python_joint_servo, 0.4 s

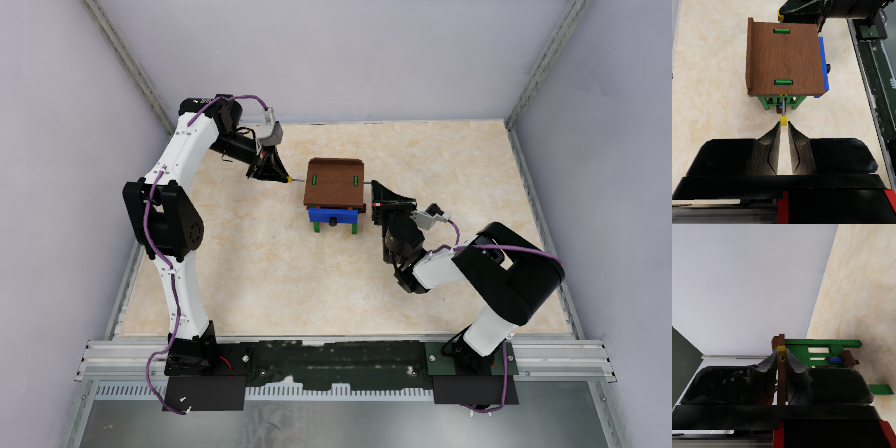R joints 41 97 27 71 43 88, 375 -101 176, 100 -4 -1, -1 -1 -100, 10. L joints -7 124 120 -85 60 85, 400 126 190, -11 -87 -48, -99 8 7, 10. Camera -108 -19 862, 48 3 -88, 0 -100 -3
right.servo_j([0.717, 1.694, 0.469, 1.246, 0.749, 1.538])
right.gripper.move(0.010)
left.servo_j([-0.131, 2.172, 2.090, -1.477, 1.050, 1.487])
left.gripper.move(0.010)

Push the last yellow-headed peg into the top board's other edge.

right.gripper.move(0.000)
left.servo_j([-0.131, 2.180, 2.105, -1.484, 1.048, 1.495])
left.gripper.move(0.000)
